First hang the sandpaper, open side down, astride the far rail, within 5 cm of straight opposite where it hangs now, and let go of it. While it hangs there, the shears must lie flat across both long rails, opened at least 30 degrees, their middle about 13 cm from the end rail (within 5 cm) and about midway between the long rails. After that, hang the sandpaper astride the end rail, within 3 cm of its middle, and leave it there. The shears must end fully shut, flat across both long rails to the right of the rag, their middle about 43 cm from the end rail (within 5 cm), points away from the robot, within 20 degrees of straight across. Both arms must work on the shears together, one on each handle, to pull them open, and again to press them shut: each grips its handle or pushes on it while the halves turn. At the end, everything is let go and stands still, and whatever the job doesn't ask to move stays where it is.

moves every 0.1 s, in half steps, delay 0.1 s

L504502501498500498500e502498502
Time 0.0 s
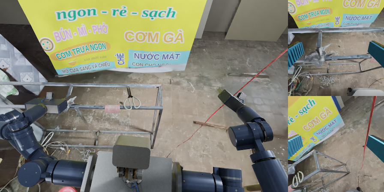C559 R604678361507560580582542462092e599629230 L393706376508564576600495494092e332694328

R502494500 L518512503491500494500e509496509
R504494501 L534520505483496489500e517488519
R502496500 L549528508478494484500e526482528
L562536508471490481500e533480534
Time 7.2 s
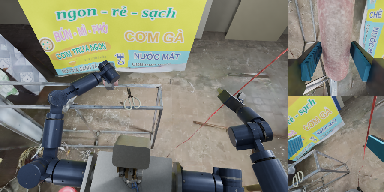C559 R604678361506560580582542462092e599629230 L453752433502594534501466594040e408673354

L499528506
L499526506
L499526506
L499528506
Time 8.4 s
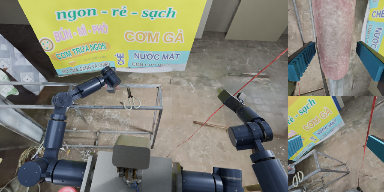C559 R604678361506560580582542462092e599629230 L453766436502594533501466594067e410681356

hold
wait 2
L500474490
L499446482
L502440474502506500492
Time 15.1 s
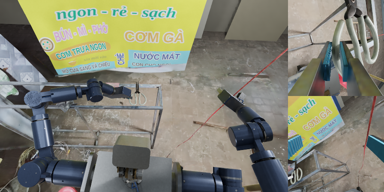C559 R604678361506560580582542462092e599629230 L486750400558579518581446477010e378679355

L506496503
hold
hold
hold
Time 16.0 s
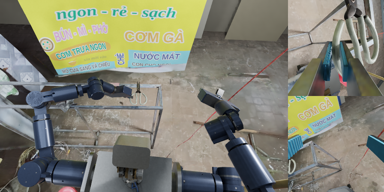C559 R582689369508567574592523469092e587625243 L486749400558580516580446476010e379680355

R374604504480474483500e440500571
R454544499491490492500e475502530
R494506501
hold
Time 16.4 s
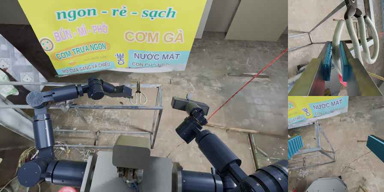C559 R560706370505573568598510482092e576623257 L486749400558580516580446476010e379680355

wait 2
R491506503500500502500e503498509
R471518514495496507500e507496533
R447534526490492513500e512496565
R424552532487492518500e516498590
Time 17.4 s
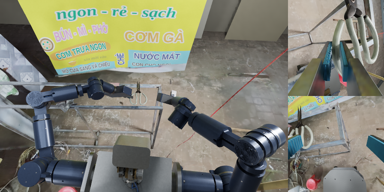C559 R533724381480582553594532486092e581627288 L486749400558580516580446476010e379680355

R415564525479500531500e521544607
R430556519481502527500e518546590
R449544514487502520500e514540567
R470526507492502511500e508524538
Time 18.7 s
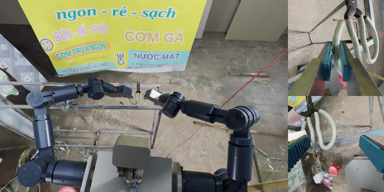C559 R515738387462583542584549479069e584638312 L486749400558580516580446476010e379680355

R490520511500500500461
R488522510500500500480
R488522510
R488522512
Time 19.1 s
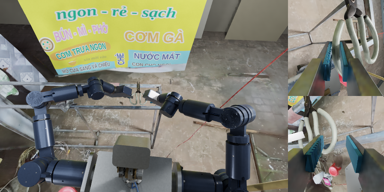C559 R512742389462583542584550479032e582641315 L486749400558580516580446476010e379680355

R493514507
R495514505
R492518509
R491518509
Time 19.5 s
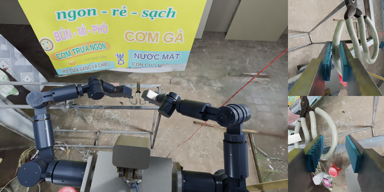C559 R511746391462583542584550479031e580643317 L486749400558580516580446476010e379680355

R493516507
R493514507
R495510503
R498504502500500502470
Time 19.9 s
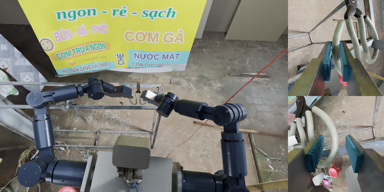C559 R509749393462583542584550479031e578646319 L486749400558580516580446476010e379680355

R500500500500500502470
R500500500500500500489
R500500500502500500489
R500500500500500500489
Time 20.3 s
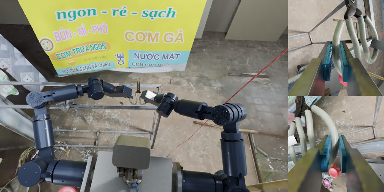C559 R509749393461582542584550479012e578646320 L486749400558579516580446475010e379680355

R505494505500494500490 L498496502502506500491
R509492506502486500490 L493492505502514500491
R513490508502486500490 L493492507500518498491
R513490508502486500490 L493492507500516498491
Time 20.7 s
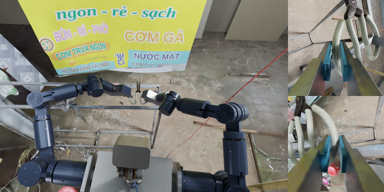C559 R510748394458582539585550487011e584648322 L485748401560579512578446467010e379682356

R513490508502486500490 L495492507500516500491
R513490508500486500490 L495492507500516500491
R513492508500486498490 L495492505498516500491
R511492510502486498490 L495492507500516500491
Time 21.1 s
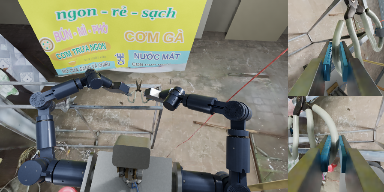C559 R513745396454582535587550497011e593651326 L484746403561579505573446457010e380686357

R505494505500492500490 L498496502500508500491
hold
hold
hold
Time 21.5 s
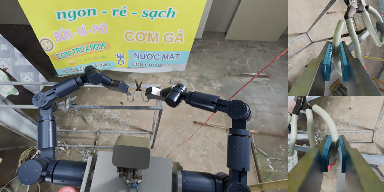C559 R514745396453582533587550501011e596653328 L484745403561579503571446455010e382687358

hold
R500512500 L500512500
R502524500 L500524500
R502528500 L498528500
R500528502 L500528500
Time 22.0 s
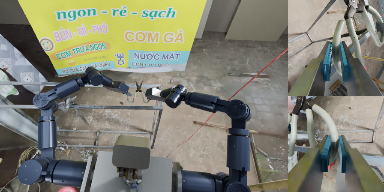C559 R514748396453582533587550501011e596654328 L484748403561579502571446455010e382688358

R500528502500498500490 L500528500
R500528500 L498528500
R500526500 L498528500
R500524500 L500526500
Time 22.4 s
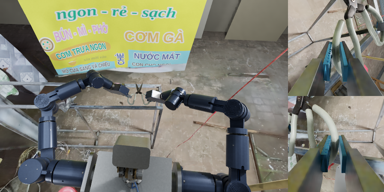C559 R514755396453582533587550502011e595657330 L484755403561579502571446455010e382692358

R500524500 L500524500
R500524502502498500490 L500524500
R500520502 L500520500
R500516500 L498516500
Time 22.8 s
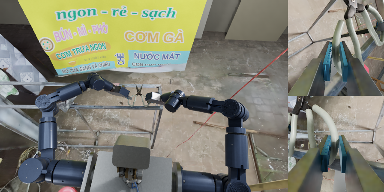C559 R514760397452581533587550502011e594659332 L484760403561579502571446455010e381694359

R500508500500500500520 L498508500500500500521
R500500500500500500520 L500502500500500500521
R500500500500500500509 L500500500500500500509
hold
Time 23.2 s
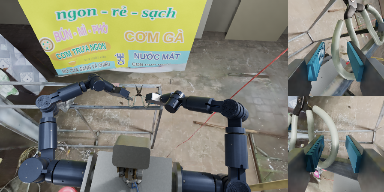C559 R514761397452581533587550502031e594659332 L484761403561579502571446455031e381695359

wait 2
R516474490 L486482500
R529448480 L472464500
R535444508500504500500 L469456505500494500500
R535450532502508500500 L472456510500488500500
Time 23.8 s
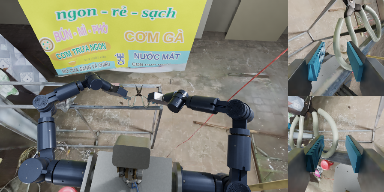C559 R519752396453581534587550502031e599655329 L479756403561579503572446456031e377692357

R536454542502510500500 L477456517500482500513
R533456546500508500500 L480454523500476500513
R533458546500508500500 L482454525500474502511
R533458546502510500500 L482454525502474502508
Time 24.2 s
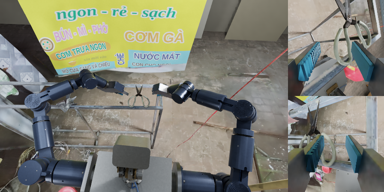C559 R525743405455581537587550497031e603654328 L475747406560579511578446468047e373686355

R533458548502510498500 L482454525502474500510
R533458546500508498500 L480454525500474500509
R533458546500508500500 L480454523500474502511
R531458545500510500500 L482454523502474502509
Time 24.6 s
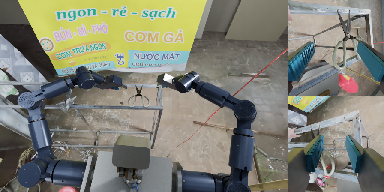C559 R534733417458581542586549491031e604655329 L471736413555580524583446487068e372676352

R525468534500508500500e482494499 L487464518502482502506
R518478525502504500500e480492497 L490474513500488500500
R508488513 L495488507500492500500
L500496502
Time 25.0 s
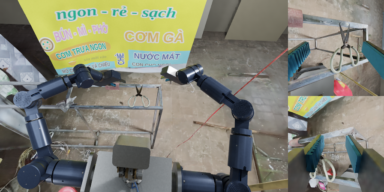C559 R538728422460580544586550488031e602655329 L468731416552580530585447496074e372671350

hold
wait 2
L500504502498498500500e502500500
L500510502496494501500e510500504
L497520504491488505500e517498505
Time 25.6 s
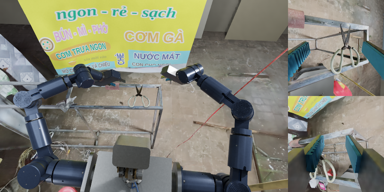C559 R538728423460580544586550488031e602655329 L468731416551581530585447498074e373671350

L497530508489482506500e527498506
L494538509487478508500e535498508
L492542511484474510500e541498509
L492546511484466512500e549498510
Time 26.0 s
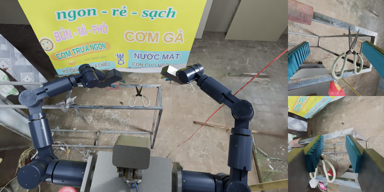C559 R538728423460580544586550488031e602655329 L467737418542586530586452516074e379670352

L490548511484462512500e553498509
L488548512486460512500e558500507
L486546514490458515500e562500504
L484542514492454515500e566502502
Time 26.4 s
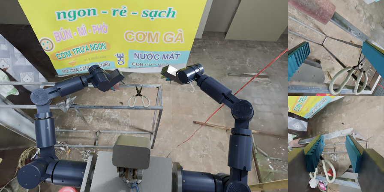C559 R538728423460580544586550488031e602655329 L464748421525592530580463548074e391670353

L482536513494452515500e567504501
L482532511498452514500e567506497
L484526512504452513500e566506494
L484516514508452513500e566510492
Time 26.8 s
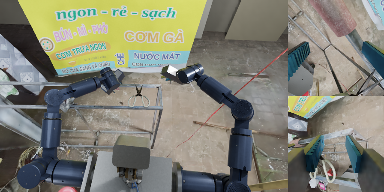C559 R538728423460580544586550488031e602655329 L460755425504594533558472576074e406671353

L486508512510454512500e564512490
L490504511513458508500e561512487
L492500511515460508500e557512485
L494494509515462506500e555514484
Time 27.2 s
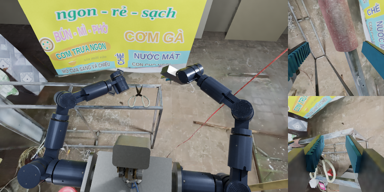C559 R538728423460580544586550488031e602655329 L456757428484591538530468590074e419673351

L497492506515468504500e545510485
L499490504517472505500e539510486
L502490502516476503500e532508487
L502490502512482500500e526506488
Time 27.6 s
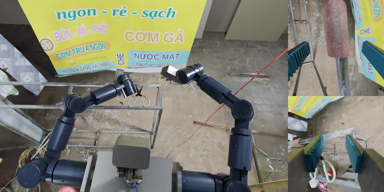C559 R538728423460580544586550488031e602655329 L455755429470584544507455589074e430676348

L502492502510488502500e520506491
L502496500506494501500e511506496
Le504502499
hold
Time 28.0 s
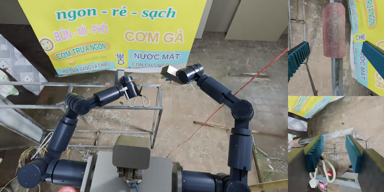C559 R538728423460580544586550488031e602655329 L456754429467582546502451587074e433678347

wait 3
L499510506
L500520512
L500524512
L500526512
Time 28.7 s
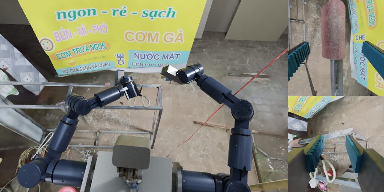C559 R538728423460580544586550488031e602655329 L455756431467582546501451587074e434680347

L500526512
L500526512
L500524512
L499518508
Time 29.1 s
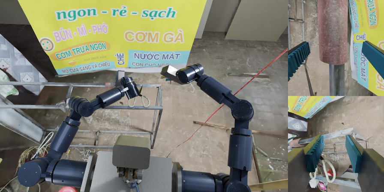C559 R538728423460580544586550488031e602655329 L455761434467582546501451587074e435686348

L499518508e517532497
L500520510e521542493
L501514504498498500464e517532495
L500506500498498500464e511520496
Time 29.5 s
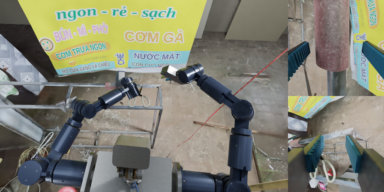C559 R538728423460580544586550488031e602655329 L455765436467582546501451587065e437691348

L500502498500500500482
hold
hold
hold
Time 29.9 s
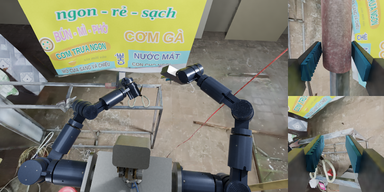C559 R538728423460580544586550488031e602655329 L456766435467582546501452588040e438692347

hold
L501470496
L502442490
L512434486500508500500
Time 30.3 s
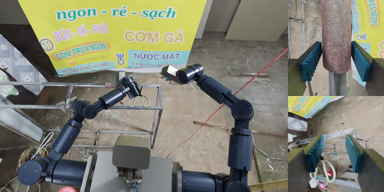C559 R538728423460580544586550488031e602655329 L456760434467582546501452588039e437687347

L521438483500514502500
L537446486500524500500
L550456482500534500500
L551458482500534500500
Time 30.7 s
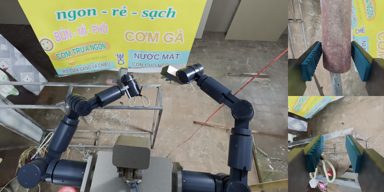C559 R538728423460580544586550488031e602655329 L464749430475583550518453586039e434675345

L553458482500534500500
L554458480500534500500
L551458482500534500500
L528476490500518500500
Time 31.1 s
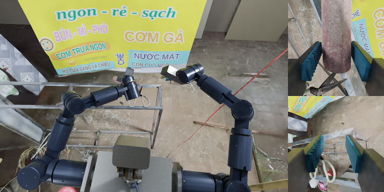C559 R538728423460580544586550488031e602655329 L474741426487583554537453580039e431667343

L506494499
hold
hold
hold
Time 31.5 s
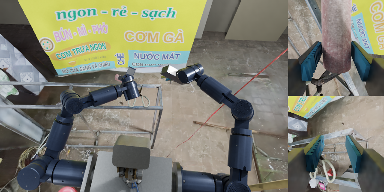C559 R538728423460580544586550488031e602655329 L477739426490583555541453578039e429666343

L504502499500504502500e498500500
L515508494496514501500e495502503
L530518489494524501500e493506507
L543524483491534503500e492510511
L554526478491542503500e492514513
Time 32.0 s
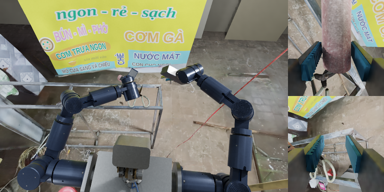C559 R538728423460580544586550488031e602655329 L482741424496585553553457573039e429667343

L563528476492546501500e490516515
L565526472492552501500e487520516
L568524466494554499500e485520516
L568518466496552497500e485520516
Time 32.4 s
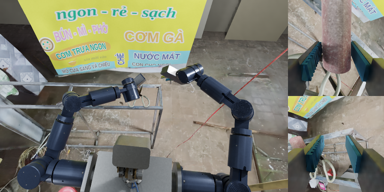C559 R538728423460580544586550488031e602655329 L496747418514588546578462550039e426670346

L566512468499550496500e488520514
L560508469503546494500e486518514
L551502474503540494500e486516512
L540500478503534494500e490514511
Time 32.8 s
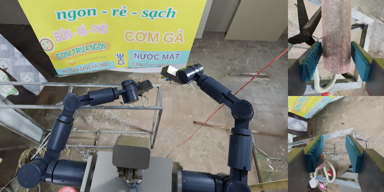C559 R538728423460580544586550488031e602655329 L511750410533587537591460513039e423674350

L529498482503524494500e491510507
L518498491502514498500e495506503
L507500497e500504502
hold
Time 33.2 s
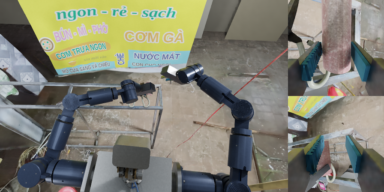C559 R538728423460580544586550488031e602655329 L515749408540585534590457502039e422676351

hold
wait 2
L512502498
L523504494
L526504490
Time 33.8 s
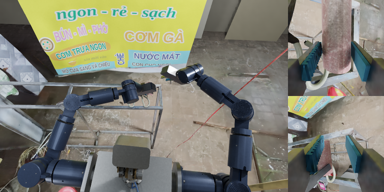C559 R538728423460580544586550488031e602655329 L518749408540585534590457502039e424677350

L526504492
L528506492
L528506492
L526504492
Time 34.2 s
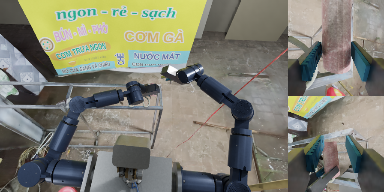C559 R538728423460580544586550488031e602655329 L523750406540585534590457502039e430680348

L522504491
L524506492
L525506494
L526508492
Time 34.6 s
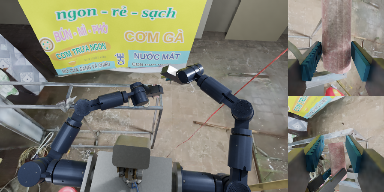C559 R538728423460580544586550488031e602655329 L529751405540585534590457502039e436682346

L524508492
L521514493
L521518493
L519518495
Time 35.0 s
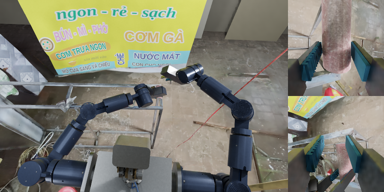C559 R538728423460580544586550488031e602655329 L533753404540585534590457502039e441686343

L513522496
L509528497
L508528499
L509526497
